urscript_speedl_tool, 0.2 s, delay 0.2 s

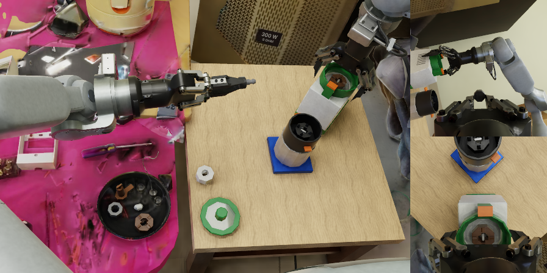R 398 770 618, 0 100 0, -80 0 61, 96. L 144 620 488, 98 -9 17, -5 -98 -20, 19. Camera 869, 12 85 51, 99 -14 0

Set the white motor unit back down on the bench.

speedl(in_tool([-0.003, 0.000, 0.018, 0.00, 0.00, 0.00]), a=5) # right
rq_move(1) # right
speedl(in_tool([0.000, 0.000, 0.000, 0.00, 0.00, 0.00]), a=5) # left
rq_move(255) # left
